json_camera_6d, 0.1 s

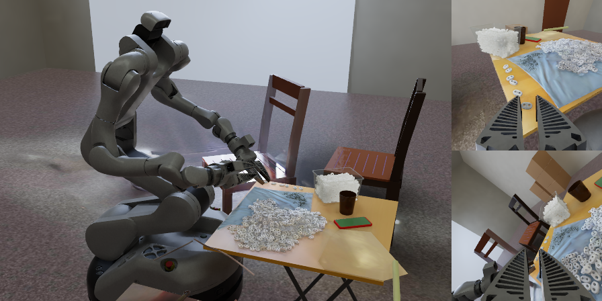R 106 78 1812, 71 -4 71, 29 93 -23, 22. L 172 131 2086, 57 71 -41, -74 22 -64, 30. Base. Camera 854, 0 -94 -34
{"right": {"position": [0.106, 0.078, 1.812], "rotation": [0.643, -0.373, -0.669, 0.293, 0.927, -0.235], "gripper": 0.022}, "left": {"position": [0.172, 0.131, 2.086], "rotation": [0.365, -0.663, -0.654, -0.736, 0.225, -0.639], "gripper": 0.030}, "base": [0.000, 0.000, 0.000]}

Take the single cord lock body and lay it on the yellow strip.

{"right": {"position": [0.106, 0.078, 1.812], "rotation": [0.642, -0.374, -0.669, 0.294, 0.926, -0.236], "gripper": 0.024}, "left": {"position": [0.173, 0.126, 2.083], "rotation": [0.361, -0.663, -0.656, -0.737, 0.228, -0.636], "gripper": 0.032}, "base": [0.000, 0.000, 0.000]}
